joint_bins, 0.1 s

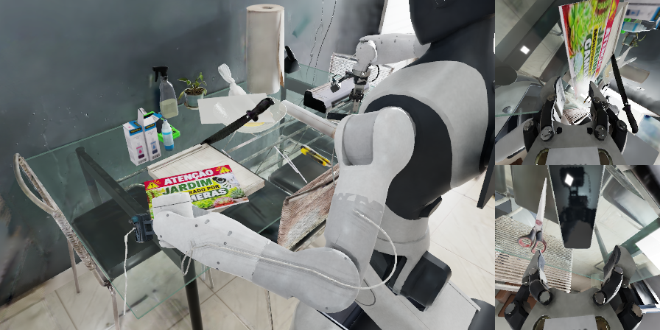R joints -146 28 127 -77 10 -24 73, 430 -477 68, 1 1 -100, 53 -85 0, 112. L joints 119 -43 -127 -96 -24 30 -65, 365 475 89, 63 -46 -63, 58 -26 77, 45. Camera -252 825 727, 60 -56 -57, -69 -73 0

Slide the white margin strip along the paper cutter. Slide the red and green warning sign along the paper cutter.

132 131 120 128 131 127 124 225 128 128 128 128 128 128 128 88
